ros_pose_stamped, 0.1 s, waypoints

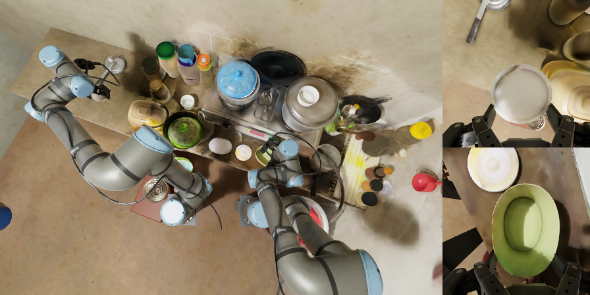R 267 -290 48, 0 1 -100, 78 -63 -1, 87. L 533 585 243, 1 0 -100, 1 -100 0, 84. Camera 73 -14 1192, 23 0 -97, 2 -100 0
right_pose: {position: {x: 0.2671, y: -0.2897, z: 0.0480}, orientation: {x: -0.903, y: -0.430, z: 0.000, w: 0.004}}
right_gripper: {position: 0.0873}
left_pose: {position: {x: 0.5329, y: 0.5853, z: 0.2435}, orientation: {x: 1.000, y: 0.004, z: 0.003, w: 0.002}}
left_gripper: {position: 0.0845}

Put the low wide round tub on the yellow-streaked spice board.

right_pose: {position: {x: 0.2683, y: -0.2873, z: 0.0490}, orientation: {x: -0.902, y: -0.431, z: -0.001, w: 0.004}}
right_gripper: {position: 0.0616}
left_pose: {position: {x: 0.5330, y: 0.5853, z: 0.2436}, orientation: {x: 1.000, y: 0.008, z: 0.000, w: 0.001}}
left_gripper: {position: 0.0749}
